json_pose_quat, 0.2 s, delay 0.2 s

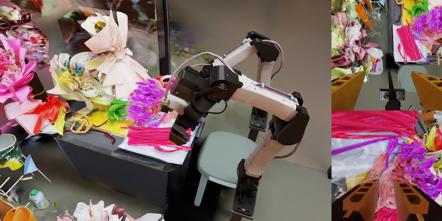R 403 -46 95, 59 26 -77, 76 14 63, 27. L 273 276 314, 46 -1 -89, 2 -100 2, 94. Camera 99 824 931, 27 -68 -68, -93 -36 -1
{"right": {"position": [0.403, -0.046, 0.095], "rotation": [0.161, 0.581, 0.739, 0.301], "gripper": 0.027}, "left": {"position": [0.273, 0.276, 0.314], "rotation": [0.006, 0.971, 0.011, 0.237], "gripper": 0.094}}

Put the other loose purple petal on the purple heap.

{"right": {"position": [0.412, -0.035, 0.088], "rotation": [0.159, 0.577, 0.740, 0.308], "gripper": 0.028}}
